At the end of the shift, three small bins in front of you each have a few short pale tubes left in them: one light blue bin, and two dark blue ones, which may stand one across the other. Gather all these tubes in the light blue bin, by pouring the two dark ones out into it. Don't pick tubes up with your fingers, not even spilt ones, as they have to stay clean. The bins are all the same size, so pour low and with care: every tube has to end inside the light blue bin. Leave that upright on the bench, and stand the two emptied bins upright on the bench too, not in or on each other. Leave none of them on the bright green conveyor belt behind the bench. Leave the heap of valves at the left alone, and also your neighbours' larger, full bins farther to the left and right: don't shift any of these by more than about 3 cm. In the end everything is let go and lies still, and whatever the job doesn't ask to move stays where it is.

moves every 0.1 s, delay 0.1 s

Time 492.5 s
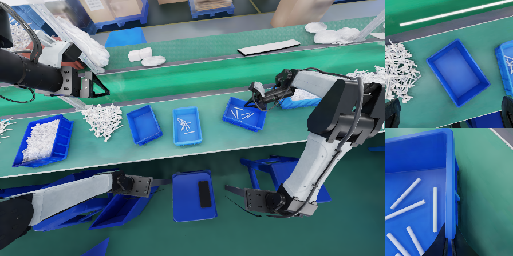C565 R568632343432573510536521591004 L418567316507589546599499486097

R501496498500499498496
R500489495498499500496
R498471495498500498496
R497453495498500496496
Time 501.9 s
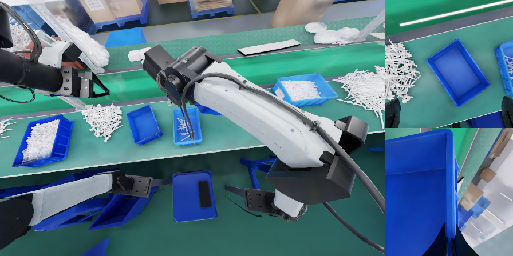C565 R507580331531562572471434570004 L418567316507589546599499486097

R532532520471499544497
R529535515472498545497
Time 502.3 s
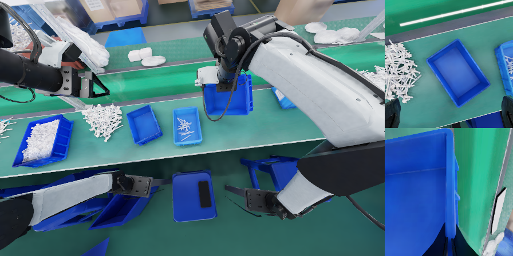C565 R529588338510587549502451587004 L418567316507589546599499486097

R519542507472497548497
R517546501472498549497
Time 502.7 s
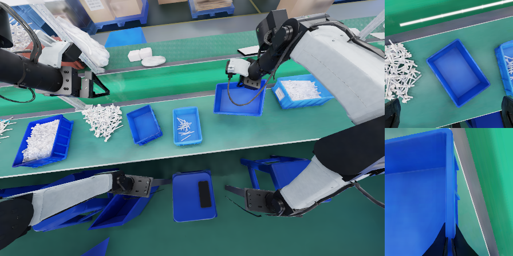C565 R547596342477593529524476594004 L418567316507589546599499486097

R523552493471503551497
R523545493478505547497
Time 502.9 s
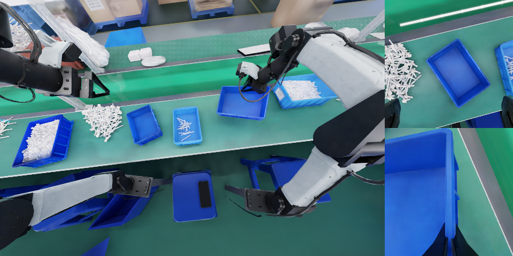C565 R555604343460590518531495595004 L418567316507589546599499486097

R521539494483506542497
R508536499491503533497
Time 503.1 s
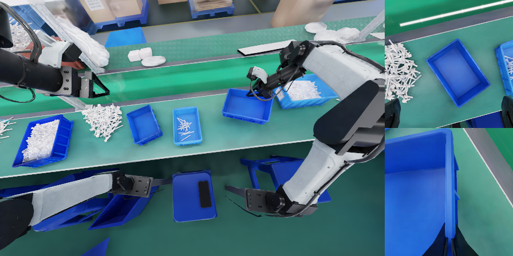C565 R564612343446583513536509593004 L418567316507589546599499486097

R496537503496501525497
R485534502497499519497
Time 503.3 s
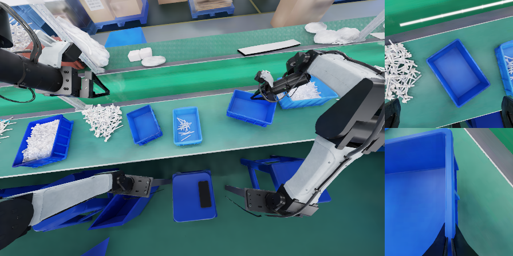C565 R570617343439578513539515591004 L418567316507589546599499486097

R482531501498499516497
R484526500498500515497
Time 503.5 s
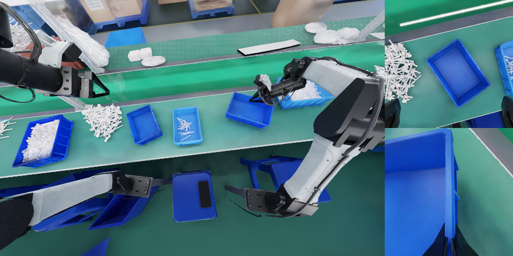C565 R570622343436576512537516591004 L418567316507589546599499486097

R484525499497500514497
R485520499496500514497
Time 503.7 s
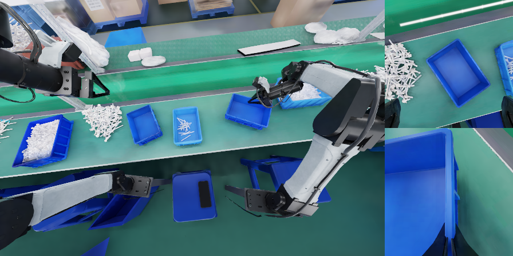C565 R570624343436575513537516592004 L418567316507589546599499486097

R485517498495500514497
R485513497495501514534
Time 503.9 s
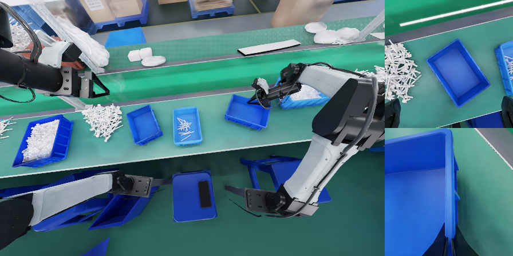C565 R570626344436575513537515592004 L418567316507589546599499486097

R485510496495501514534
R486511496495501513523
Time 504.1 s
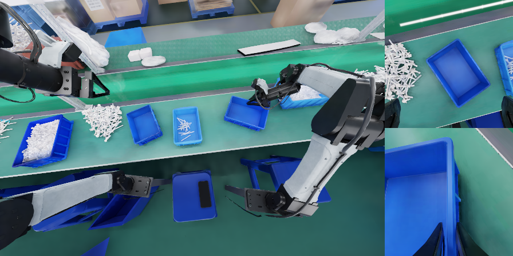C565 R569627344435575513537516592025 L418567316507589546599499486097

R487513496495500511500
R487509494493500511500
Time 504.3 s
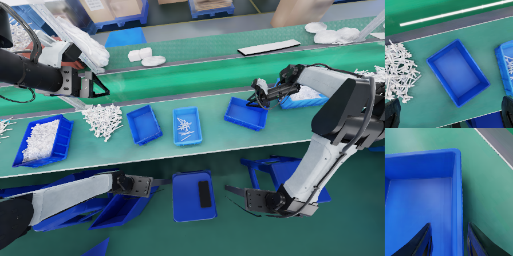C565 R569627344434574513536516592036 L418567316507589546599499486097

R487505491491501512500
R488491492490501512500
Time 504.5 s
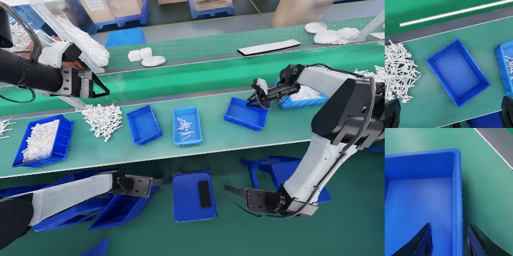C565 R569627344434574513536516592036 L418567316507589546599499486097

R489476494490501512500
R491461500492502511500
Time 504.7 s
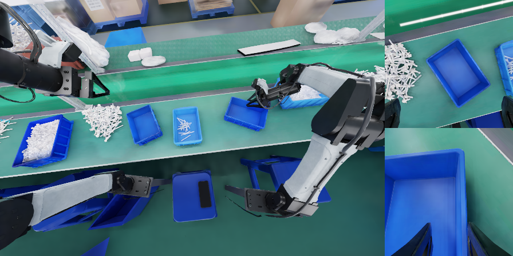C565 R569625343434574512536518591036 L418567316507589546599499486097

R493454500492504510500
R501455493493512506540
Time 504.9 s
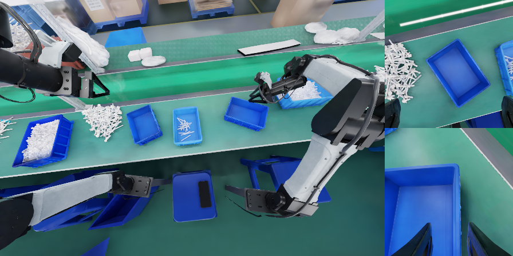C565 R570617345434574513537516592036 L418567316507589546599499486097

R508457485493519503540
R514455466491530500540
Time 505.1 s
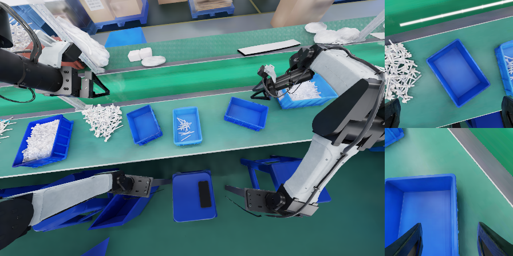C565 R570610345435575515540517590065 L418567316507589546599499486097

R521449458493538497523
R526450451493543496513
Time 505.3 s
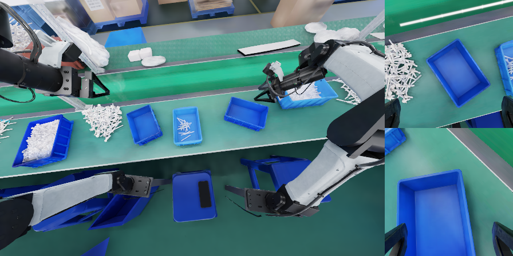C565 R572603338441578520553518583090 L418567316507589546599499486097

R528453453493546495500
R528460452491547495500
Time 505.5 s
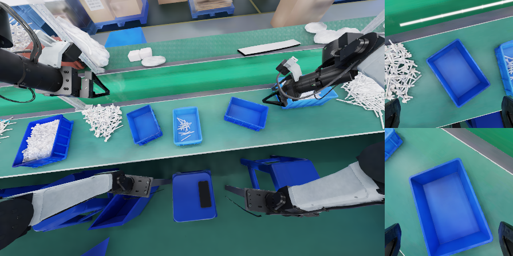C565 R576592328452582531570514570097 L418567316507589546599499486097

R528466448489548495500
R529466446489548495500
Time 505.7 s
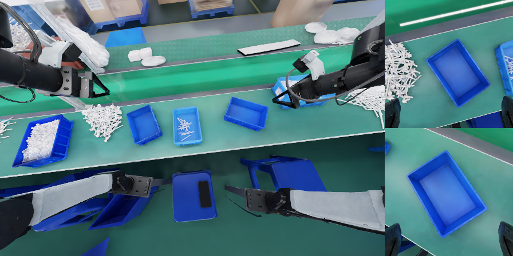C565 R580583320466585541585509553097 L418567316507589546599499486097

R530465444489548496500
R527468450490544497500
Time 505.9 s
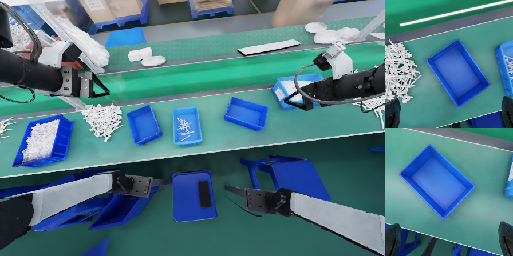C565 R585575311481587546595504532097 L418567316507589546599499486097

R524469458493539498500
R516480473495528501500
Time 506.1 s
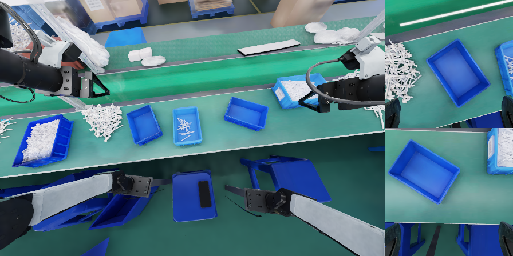C565 R589568303496588547599499511097 L418567316507589546599499486097

R509490484496519503500
R503500495496511505500
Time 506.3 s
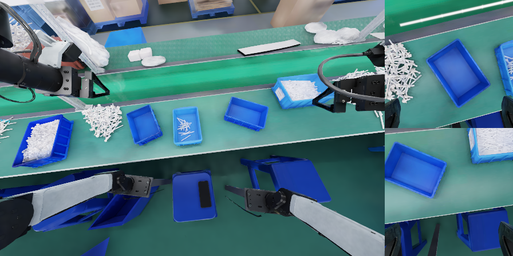C565 R592563298505589546600496497097 L418567316507589546599499486097

R499504503497506506500
R497505506498503506500
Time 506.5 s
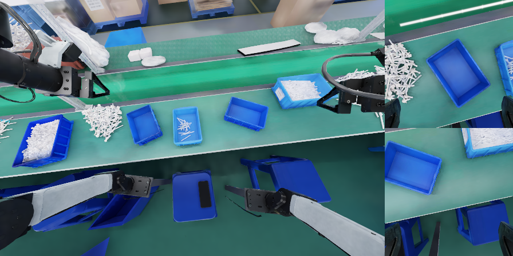C565 R593563296508589544600495492097 L418567316507589546599499486097

R497504509500501506500
R496503510500501506500
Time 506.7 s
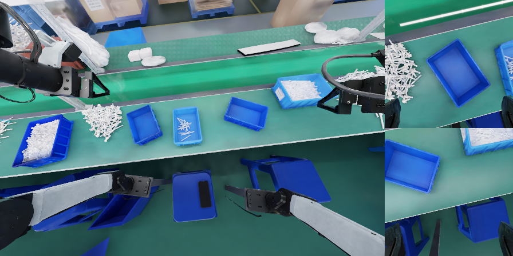C565 R593563295508590543599495490097 L418567316507589546599499486097

R496503510500500506500
R497503510500500505500
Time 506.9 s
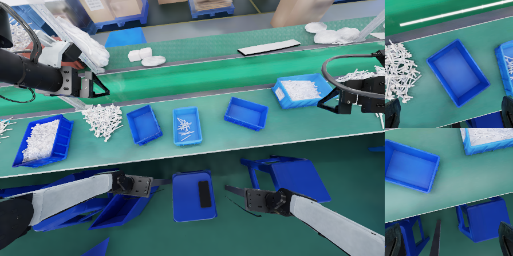C565 R593563295508590543599496490097 L418567316507589546599499486097

R496503507500499504500
R497501505501500503500
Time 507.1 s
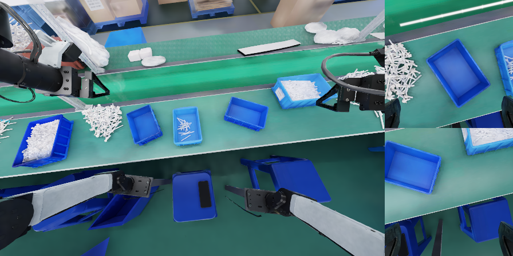C565 R593564297506590542599498489097 L418567316507589546599499486097

R498499503
R499499502
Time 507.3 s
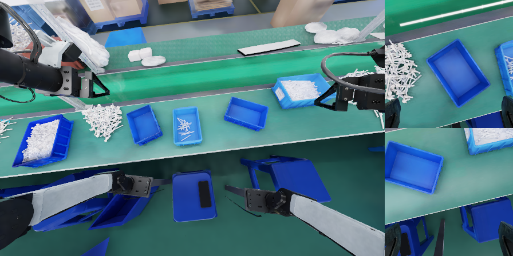C565 R592564297505590542599500489097 L418567316507589546599499486097

hold
hold
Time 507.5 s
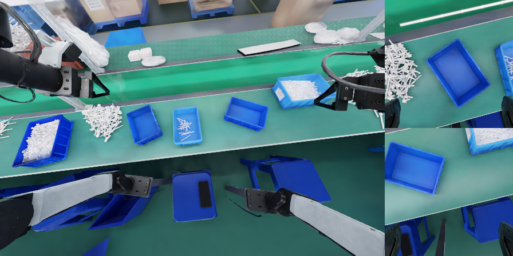C565 R592564297504590543599501489097 L418567316507589546599499486097

hold
hold
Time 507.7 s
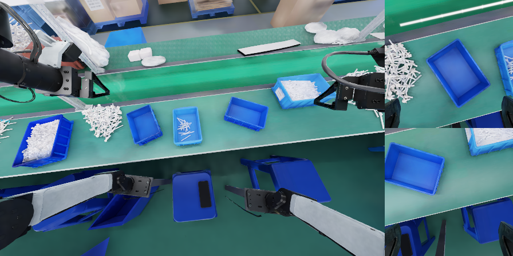C565 R592564297504590543599500489097 L418567316507589546599499486097

hold
hold
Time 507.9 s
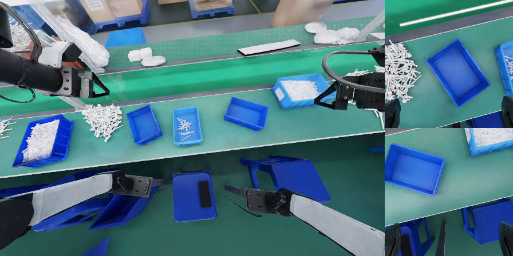C565 R592563298504590543599500489097 L418567316507589546599499486097

hold
hold
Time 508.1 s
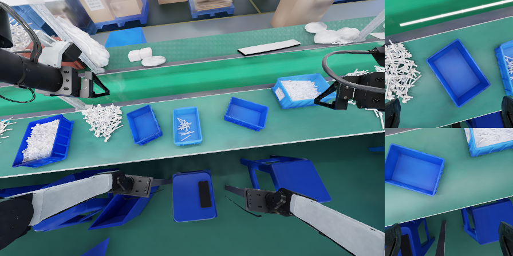C565 R592563298504590544599500489097 L418567316507589546599499486097

hold
hold
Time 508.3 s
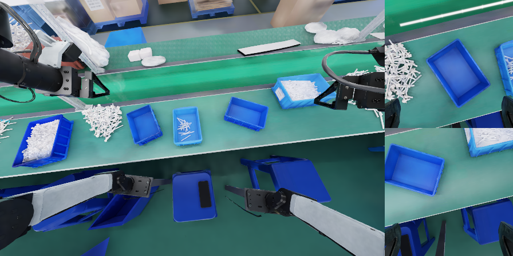C565 R592563298504590544599500489097 L418567316507589546599500486097

hold
hold
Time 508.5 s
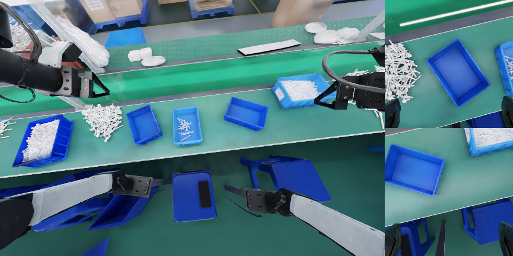C565 R592563298504590544599500489097 L418567316507589546599500486097

hold
hold
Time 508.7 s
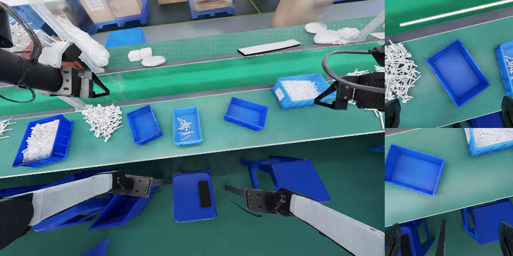C565 R592563298504590544599500489097 L418567316507589546599500486097

hold
hold
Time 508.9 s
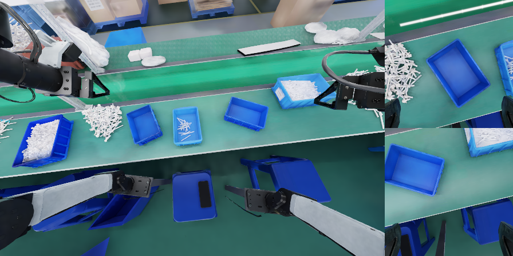C565 R592563298504590544599500489097 L418567316507589546599500486097

hold
hold
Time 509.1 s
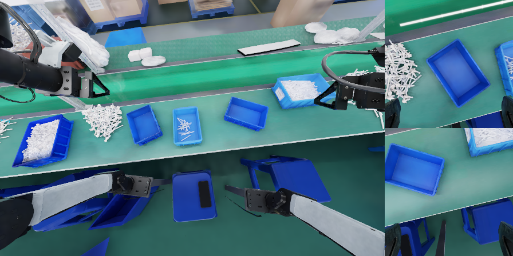C565 R592564298504590543599500489097 L418567316507589546599500486097

done
